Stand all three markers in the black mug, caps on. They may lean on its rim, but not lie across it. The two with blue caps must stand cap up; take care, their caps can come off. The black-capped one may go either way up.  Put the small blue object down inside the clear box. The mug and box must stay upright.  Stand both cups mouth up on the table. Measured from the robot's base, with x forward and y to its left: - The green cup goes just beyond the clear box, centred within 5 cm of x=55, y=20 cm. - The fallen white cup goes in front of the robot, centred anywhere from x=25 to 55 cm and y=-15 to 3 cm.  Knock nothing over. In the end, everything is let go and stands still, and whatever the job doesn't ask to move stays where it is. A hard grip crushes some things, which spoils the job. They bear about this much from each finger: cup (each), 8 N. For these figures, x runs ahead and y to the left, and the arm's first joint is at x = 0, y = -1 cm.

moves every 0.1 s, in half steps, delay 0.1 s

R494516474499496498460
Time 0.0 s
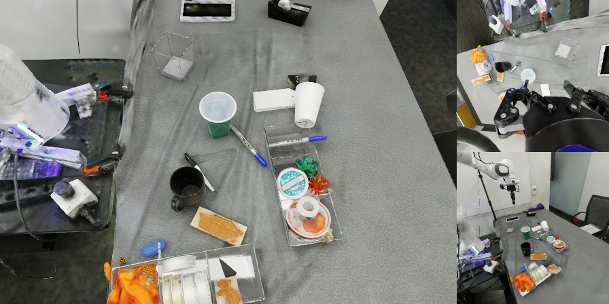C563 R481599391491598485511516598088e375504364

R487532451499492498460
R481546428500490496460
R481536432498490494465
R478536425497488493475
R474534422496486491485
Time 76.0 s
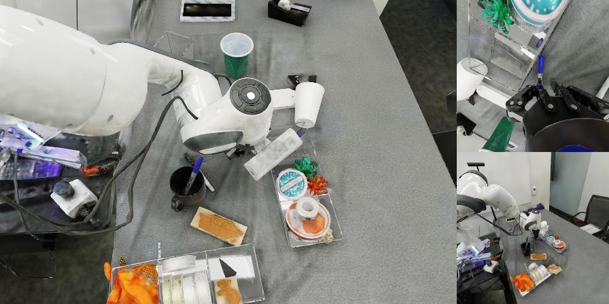C563 R515684344507598519421517442029e424547306

R522528502500502496471
R520528502500500496474
R513530501501500497484
R510532498501500497494
R509532501
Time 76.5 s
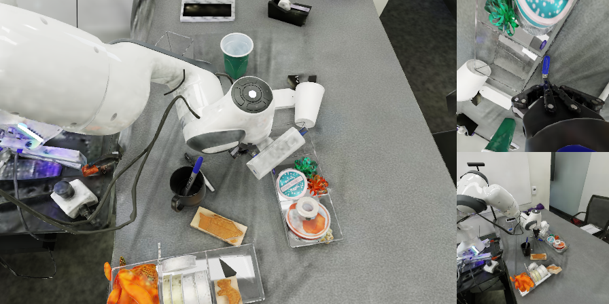C563 R517684344508598519420518442000e425547306

R509532501
R509532501
R509532501
R509532501
R509532501
R509532501
R504514498
R500496496
R493468492
R484438492
R476406495
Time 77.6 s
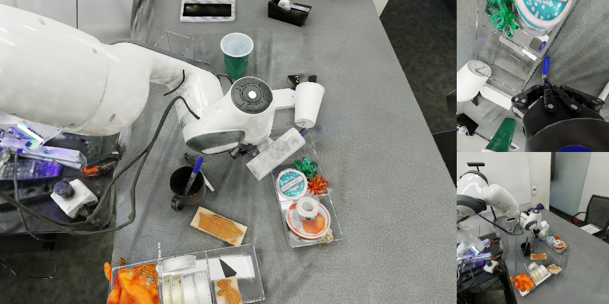C563 R517683343509598519420519443000e423546306

R467386498
R464372502
R464366502
R468404502497496503500
R474444500497496503500e467448531
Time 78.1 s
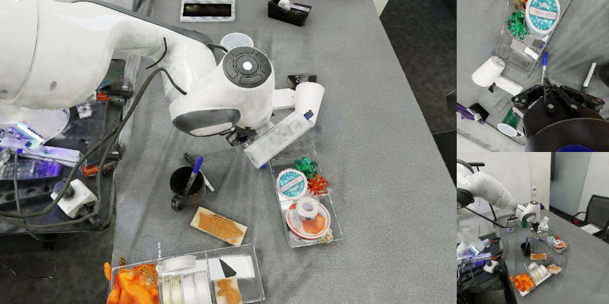C563 R516663343511597520420520444000e413536306

R478478500499496503500
R484492504502494504500
R491494504
R494492502
R497492499
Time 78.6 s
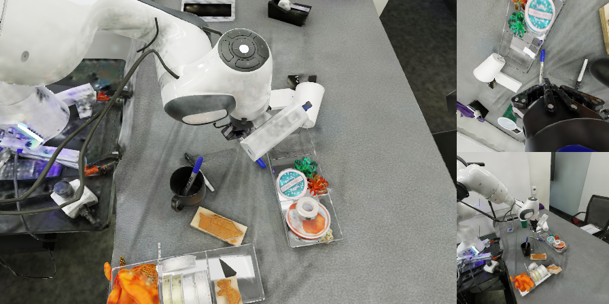C563 R513659343509598519420519443000e410531309

R499492498
R499494498
R500496500
hold
hold
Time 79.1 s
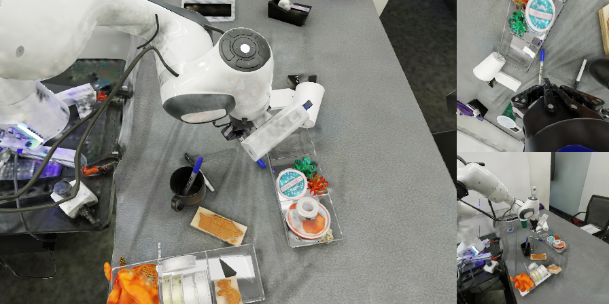C563 R513658343508598519421518442000e410530310

hold
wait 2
R506528498501502497529
R508556494501502497529
R515582489503504497526
R525600492502504495517
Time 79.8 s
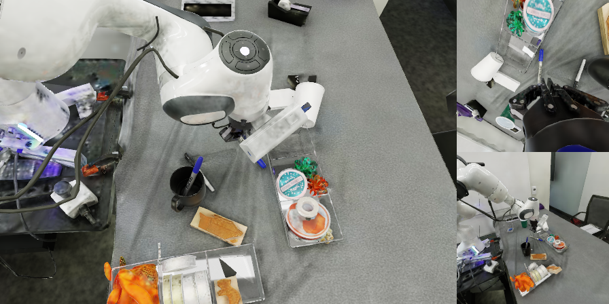C563 R512660342508598519420517442016e411531309

R532604500503502492508
R537604506503504492500
R536596513502504495500
R535588516502504495500
R532568515
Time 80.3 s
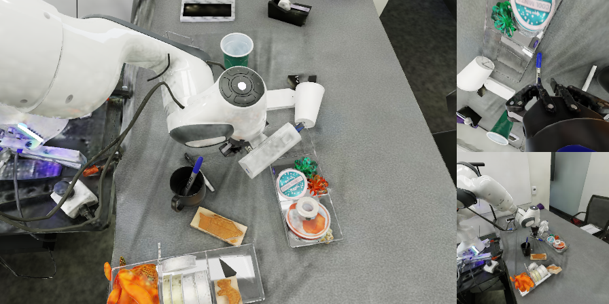C563 R512675341508598520420519443029e418539307

R529560512
R526556511
R523548508
R521546509
R519544509
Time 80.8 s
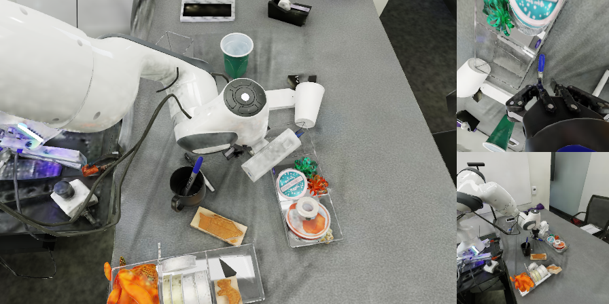C563 R514682343509597521420519443029e422544306

R513540505497502499500
R510536503494502502500
R504532500490502508500
R501530497485502515500
R495530493479502524500
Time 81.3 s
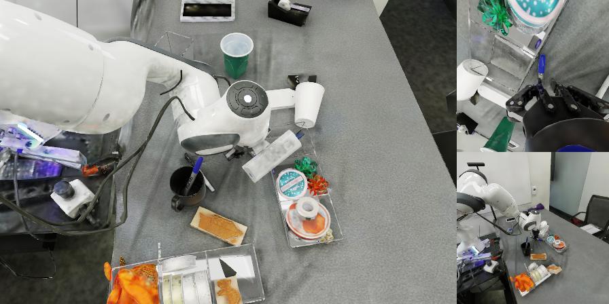C563 R514684343507598520420517443029e424545307

R494530490475502528500
R493530488479502522500
R493534488485502515500
R493534488490502508500
R490534487494502507500
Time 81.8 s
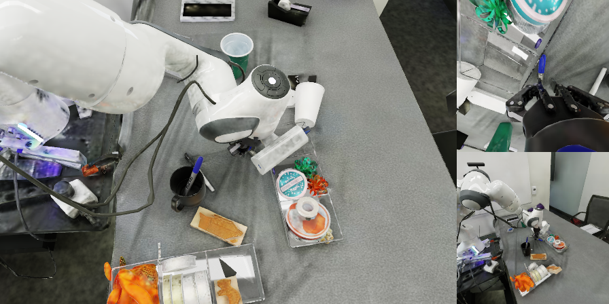C563 R515684343496599511419503441029e428545312

R490534487493502505500
R490534487493502505500
R491534489495502504500
R488534487495502504500
R488532487495502504500
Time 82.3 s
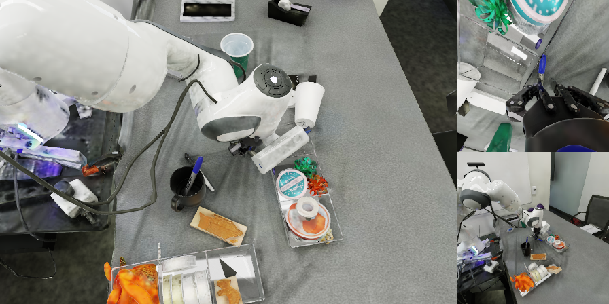C563 R515684343496599510419502442029e429545313

R488532487495502504500
R488532487495502504500
R493514494498502501500
R498494501499502498500
R503486501506502489500
R506480504513502479500
R507484506521500472500
R502494506522498469500
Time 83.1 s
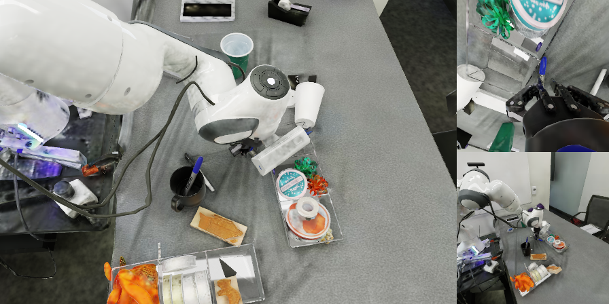C563 R516683342500599513418507443029e427545311

R497500508518498475500
R497504514513498484500
R504512524509496490500
R510516530505496491500
R512518530505496491500
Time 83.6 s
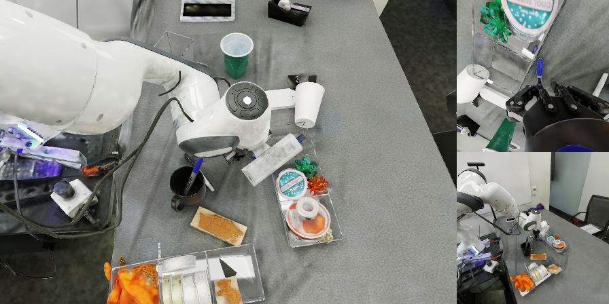C563 R515683340509598519419518445029e423545307

R512522525503496492500
R511526521503498492500
R511528517503498492500
R512530514501498493500
R514528514501498493500
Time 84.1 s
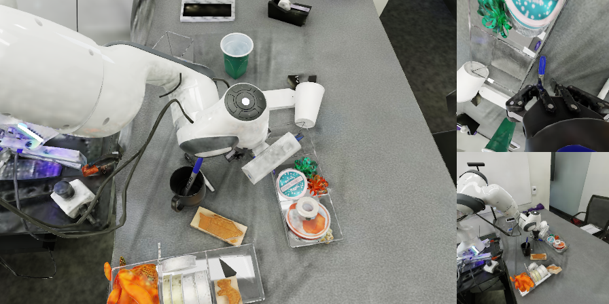C563 R515685342509597521419520444029e424546306

R513526512
R511524511
R510524509
R512520508
R515516509501500493500
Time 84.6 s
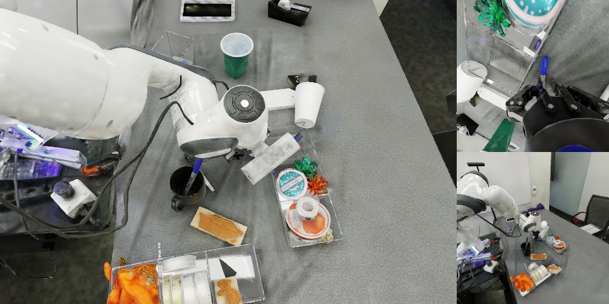C563 R515686343510597521420520444029e424547306

R513514510
R507514508
R505514507
R505514507
R502514506
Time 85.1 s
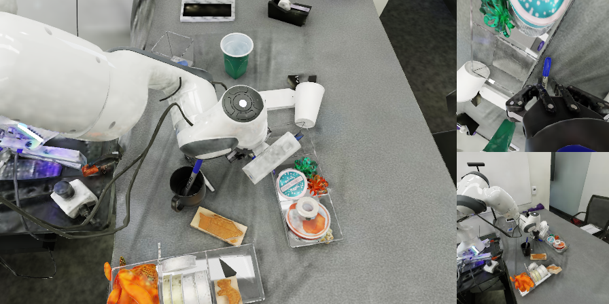C563 R517686343512597521421522443029e425548306

R502514506
R500514506
R500514504
R500514504
R500514504
R494516502496500510500
R491518499490500517500
R485518495486500523500
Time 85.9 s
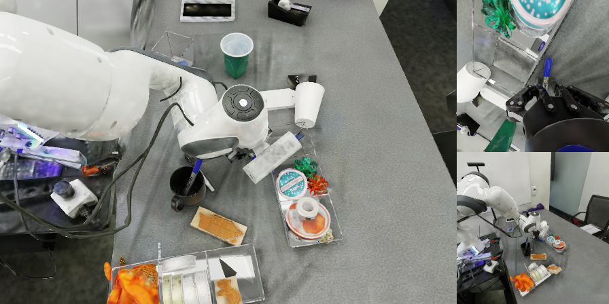C563 R517686343512597520420521444029e425548307

R480518493483500527500
R477518490483500527500
R500500500500500500500
R500500500
hold
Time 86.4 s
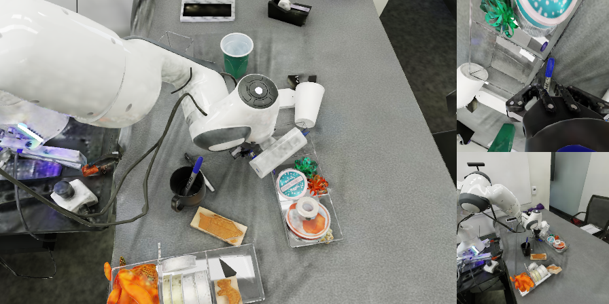C563 R518687344506599515420514442029e428547310

R495500498
R493500499
R493500499
R493500499
R493500499
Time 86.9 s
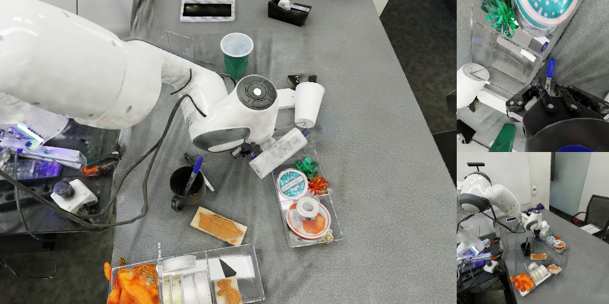C563 R519687344507598516419515443029e428548310

R493500499
R487498495
R483496490
R476498488501500502500
R471498486
R464500487498498505500
R460500486495496509500
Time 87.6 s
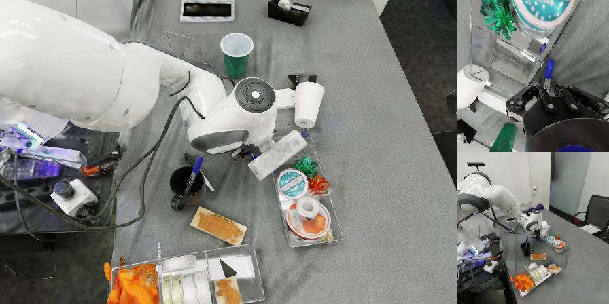C563 R519687343508598516419516444029e428548309

R460500486495496509500
R457502485494496511500
R454504482493496514500
R451506481492496516500
R451506481491496519500
R454508482489496522500
R457510485489498522500
R500500500500500500500
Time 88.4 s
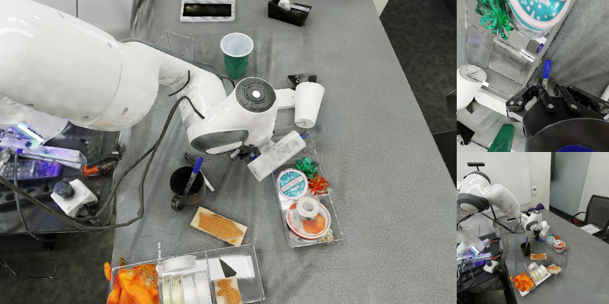C563 R517687342506599515419514443029e427547309

hold
R500490500
R500490500
R500490500
R500492500
R500494500
R500494500500500500471
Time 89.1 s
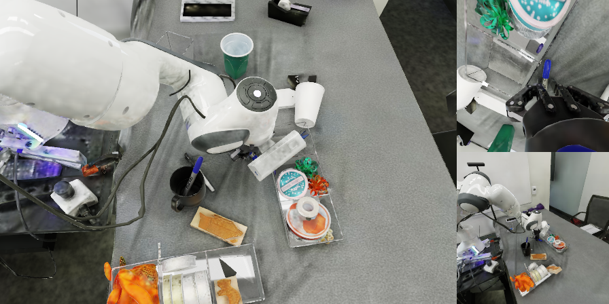C563 R517687342506599515419514443029e427547309

R498494501500500500471
R498494501500500500474
R500494500500500500484
R500494500500500500487
R500494500500500500487
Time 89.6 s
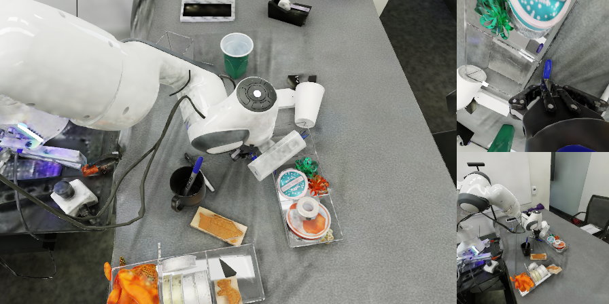C563 R517687342506599515419514443013e427547309

R500494500500500500487
R500494500
R500494500
R499494498
R500494500
R498480501
R498466501
R488442498
R476424495
R463406494
R454394493498498505490
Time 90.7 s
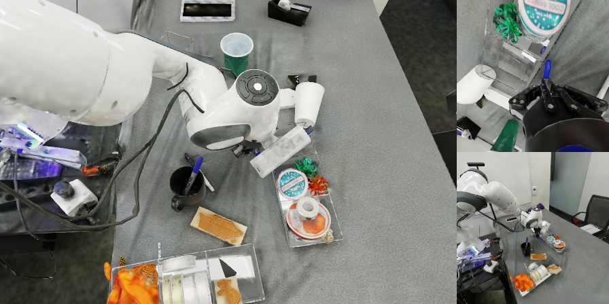C563 R519679342509598516419517444013e424544309

R449382493496496506490
R448376493497496508490
R454412493497496508490
R463448494496496506490
R468482496496496506490
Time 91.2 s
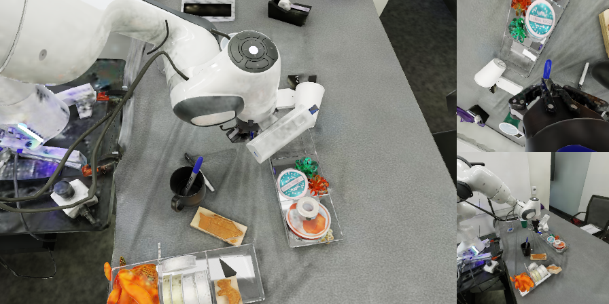C563 R516659341509598516419517444013e413532310

R475498502499496507490
R481500501500498506490
R487498499
R490496497
R494494496
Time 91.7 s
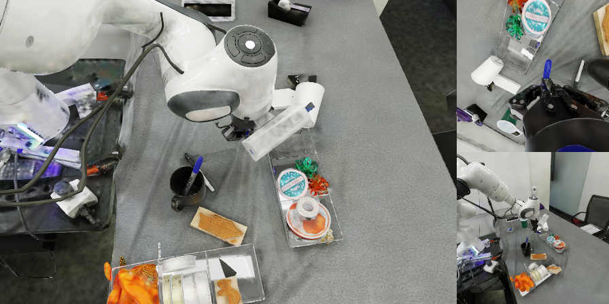C563 R513659342507598516419515444013e412530312

R497494497
R497496499
hold
hold
hold
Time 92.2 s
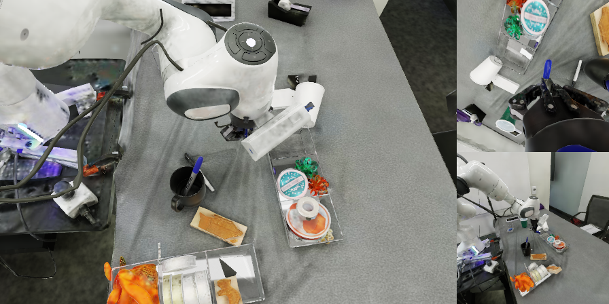C563 R512658341506599515419514443013e411528313

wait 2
R489478483486504493490
R475456465471508488490
R464436450458512483490
R456422440447514481490
R450416436442516480490
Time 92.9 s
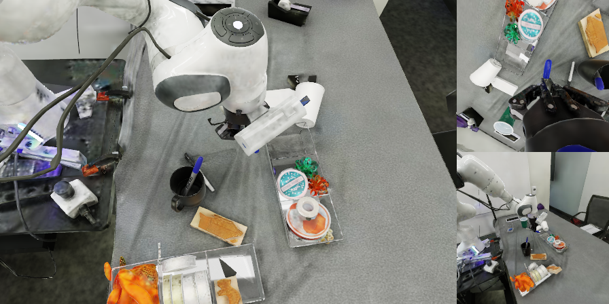C563 R510653337510599506418511444013e407522320

R447414433441516479490
R449412432441516477490
R448412431443516476490
R450410432442516474490
R453408433442514474490
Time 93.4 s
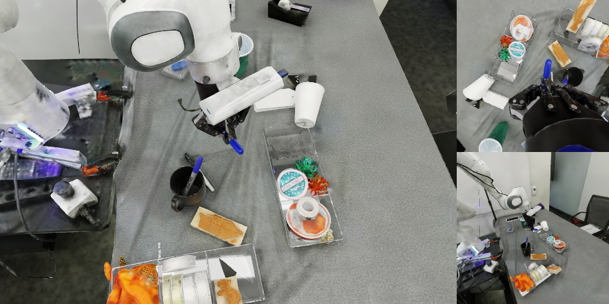C563 R501640327517595474414502450013e396508347

R454406437442514474490
R458404439444512473490
R461406442444512473490
R463406446444510473490
R466418454444510473490
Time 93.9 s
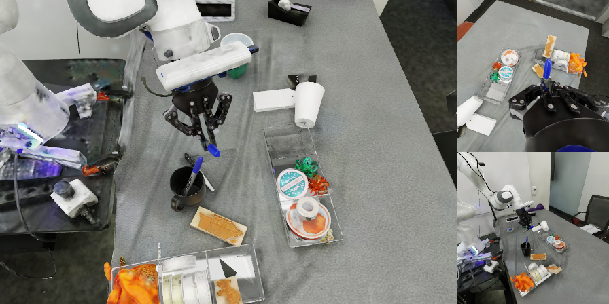C563 R491626315522579443409496459013e386508379

R471430460444508473490e475574666
R474452468446508473490e496592664
R479470476446506474490
R485492485448506474490
R493506492449504476490
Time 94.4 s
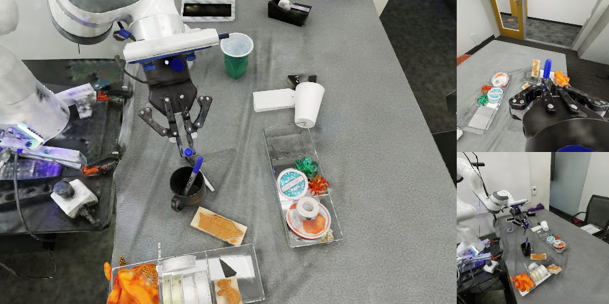C563 R482618306522553418405494470013e383520406

R504506500462500481490
R516508507470496484490
R524510512479494485490
R529516518486494486490
R531520522488492487490e513546527
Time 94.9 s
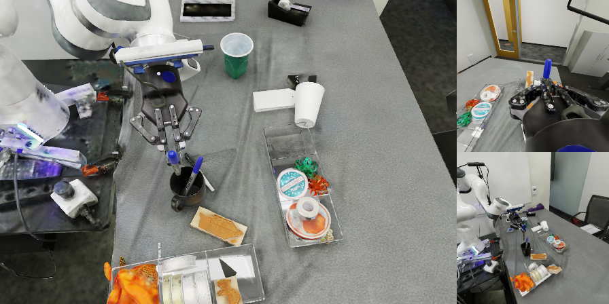C563 R476620303520530407403494477013e387539424

R532520526491492489490
R535520527491494489490
R536518529491494489490
R540514529494492490490
R543510530497492493490
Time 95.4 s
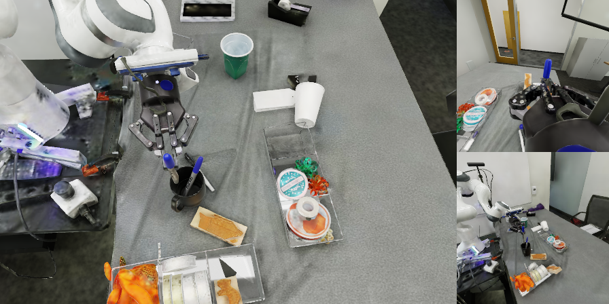C563 R474623302520522404402495479013e389547429

R544506529501492493490
R545504531503492492490
R543506532505492491490
R543506532505492491490
R536508529504492494490
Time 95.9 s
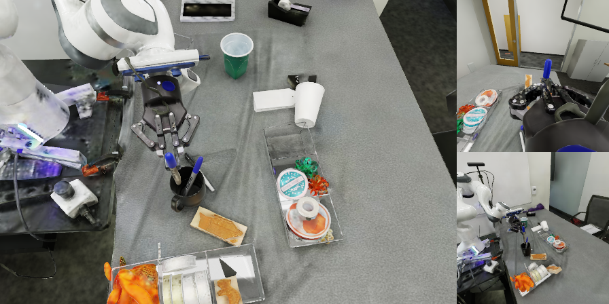C563 R476624303521520404402496478013e390549430

R523506519503494497490
R511506511
R502504504
R498506501
R497504499
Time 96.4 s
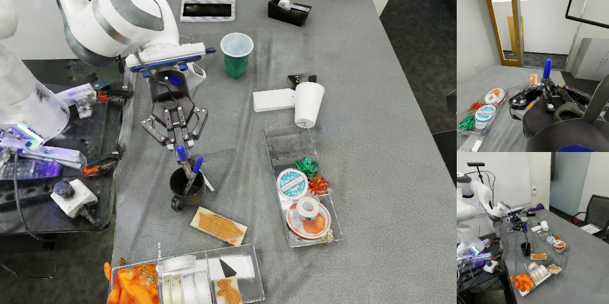C563 R480624306524519405403499475013e390549430

R497504499
hold
hold
hold
hold
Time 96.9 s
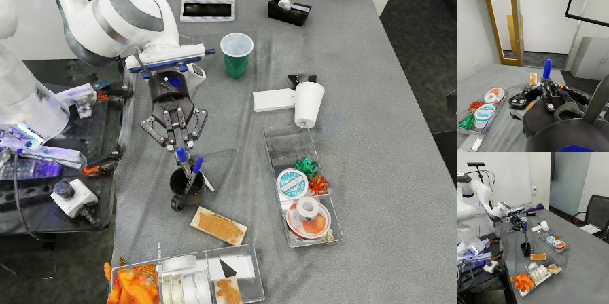C563 R480625306524521405403499475013e390548429

hold
R492510506
R481522512
R473532518
R465538521
R467544520
R470548517
R474556511
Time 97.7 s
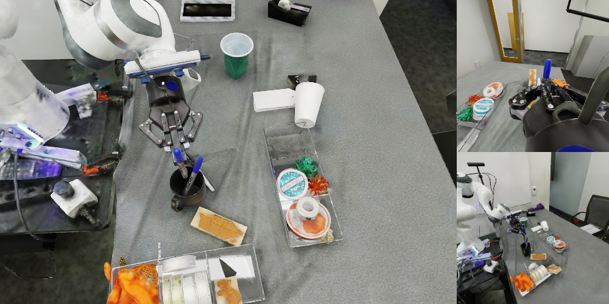C563 R477632309525522406403498474013e390550430

R478562505495504498490
R483564496494504496490
R491564493492504497490
R499562492492502497490e533564517
R501560493492502497490e532566515
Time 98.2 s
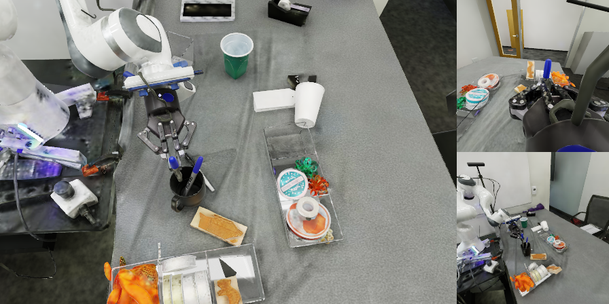C563 R473645311524523406403497475013e393555432

R503554492494502496490
R504548494494500496490
R504534494494500496490
R504524494494500496490
R504514494494500496514
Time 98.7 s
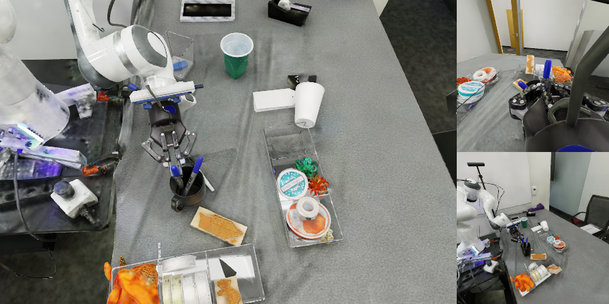C563 R472655311524522405403497475013e397561433

R504506494496502495510
R504502494497502497510
R504500494
R504500494
R504500494
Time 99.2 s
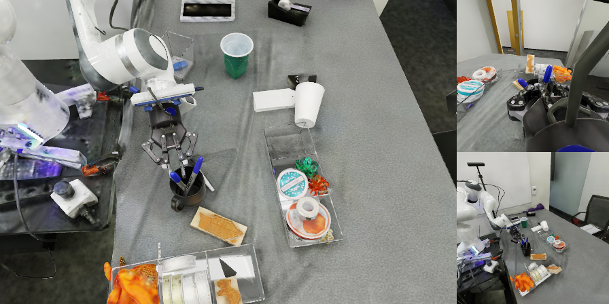C563 R472656311524521405403498475023e398564433

R503500497
R503500497
hold
hold
hold
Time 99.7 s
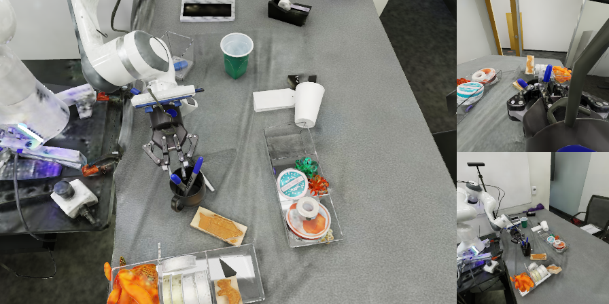C563 R472657310524520405403499476023e398566434

R494494522
R490490543
R484466561
R478444572
R471414570504500500510
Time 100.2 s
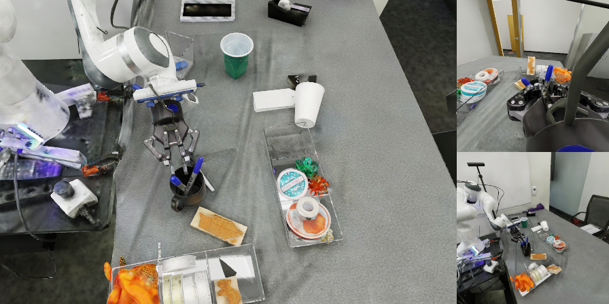C563 R473655315525518405403498475023e394563434

R465390562507502501510
R459374543508506503507
R455374527510506504500
R455420512511506506500
R458468502510506509500e468410442
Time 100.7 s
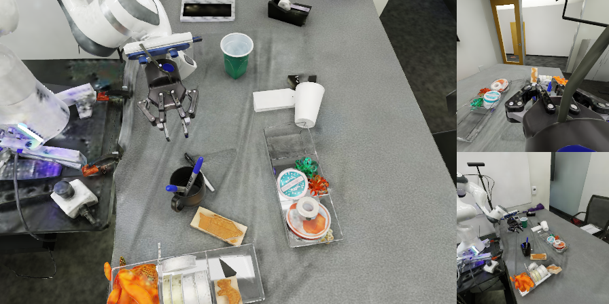C563 R474632325526515405404501474033e378546429

R465500495507504508500e494440459
R475508491505502507500
R483504490502500506500
R485502489
R485502491
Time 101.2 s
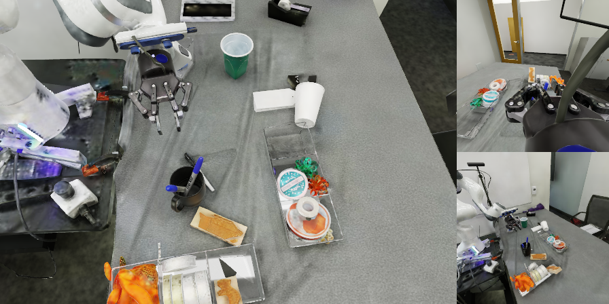C563 R470629326524519405403499475033e374537424

R490502496
R494502500
hold
hold
hold
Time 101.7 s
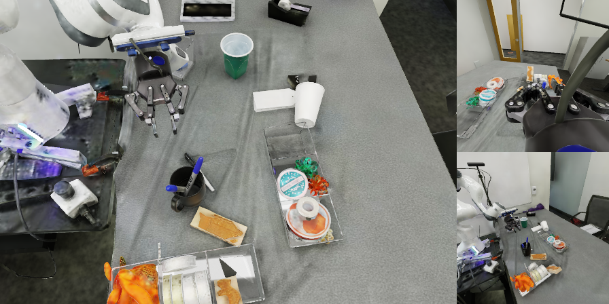C563 R469630325523520405403498476033e375535422

R503496501
R502496499
R502496499
R501498497
R501498497
R503498497
R504498498
R504498498
hold
